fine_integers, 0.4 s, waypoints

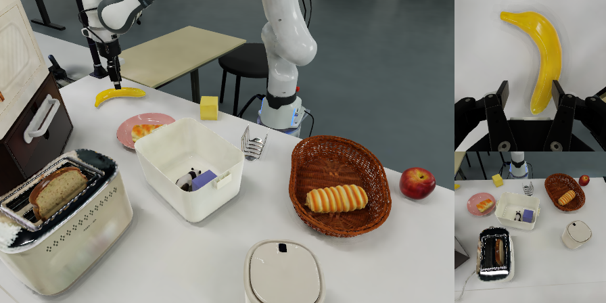R 397 -484 73, 0 1 -100, -67 -74 -1, 62. Camera 1011 460 626, -62 -44 -65, -58 81 0
39699,-48444,7330,-29202,11300,121,6224

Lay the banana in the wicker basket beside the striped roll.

39012,-51836,6050,-29231,11326,89,6191
